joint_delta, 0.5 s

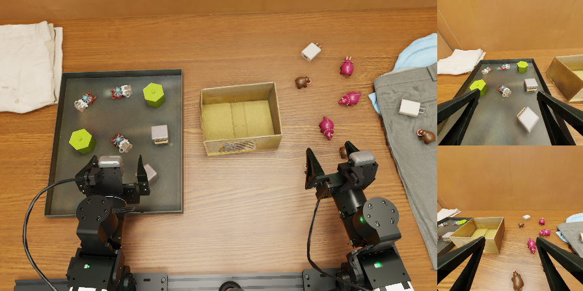R joints 10 23 3 11 -1 6, 262 -199 178, 97 20 -14, 19 -98 -10, 83. L joints -5 26 5 3 -7 2, 263 248 139, 95 3 -30, 1 -100 -7, 94. Camera 17 29 898, 34 0 -94, -2 -100 -1

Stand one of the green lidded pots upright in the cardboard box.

R620813699462656533478 L442810698467406409496
